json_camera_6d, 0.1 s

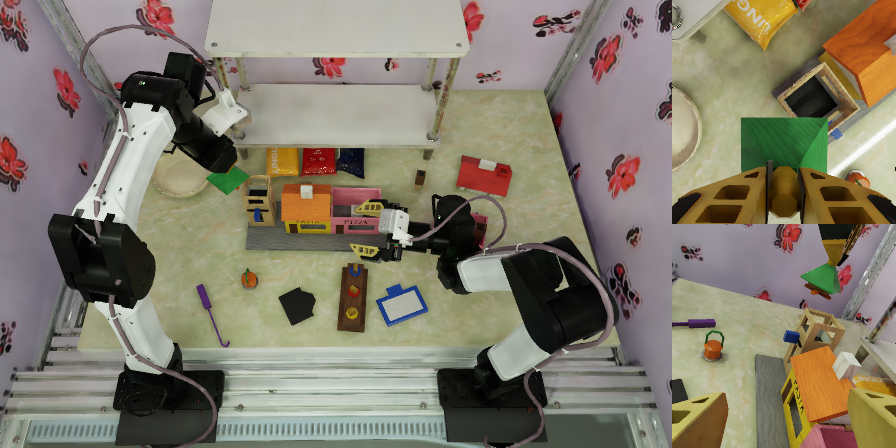R 43 10 901, -98 -13 18, 16 -98 14, 60. L -215 -122 902, 23 26 94, 76 55 -33, 15. Camera 952, 0 -49 -87
{"right": {"position": [0.043, 0.010, 0.901], "rotation": [-0.155, -0.164, -0.974, 0.159, -0.977, 0.140], "gripper": 0.060}, "left": {"position": [-0.215, -0.122, 0.902], "rotation": [0.604, -0.794, 0.070, 0.764, 0.551, -0.335], "gripper": 0.015}}

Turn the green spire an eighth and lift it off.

{"right": {"position": [0.043, 0.010, 0.901], "rotation": [-0.154, -0.163, -0.974, 0.159, -0.978, 0.139], "gripper": 0.060}, "left": {"position": [-0.238, -0.118, 0.874], "rotation": [0.585, -0.810, 0.028, 0.778, 0.551, -0.302], "gripper": 0.000}}
